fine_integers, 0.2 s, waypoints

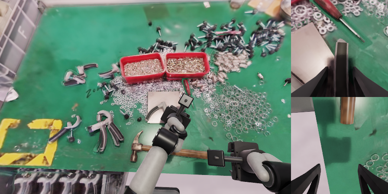R 389 -294 114, 0 0 -100, 100 -7 0, 55. L 582 -152 24, 57 -37 -73, -53 -85 2, 37. Camera 385 -27 654, 39 4 -92, 3 -100 -3
38948,-29428,11377,22929,21446,-17,5499,58215,-15186,2400,26350,-7406,10323,3700

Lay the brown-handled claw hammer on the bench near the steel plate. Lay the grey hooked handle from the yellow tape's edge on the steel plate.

38945,-29408,11383,22927,21451,-15,5646,58202,-15082,3472,26447,-7347,10293,3791
